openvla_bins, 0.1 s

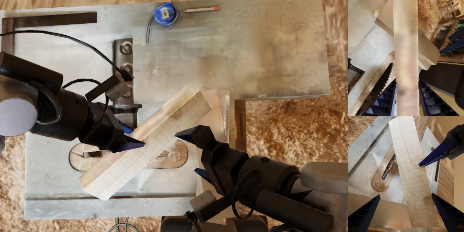R 30 79 662, -67 -12 73, -41 -77 -50, 102. L -79 47 696, 68 23 69, 48 57 -67, 39. Camera 873, -11 -10 -99

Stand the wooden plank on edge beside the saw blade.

132 128 127 107 134 138 255 128 128 128 128 128 128 54
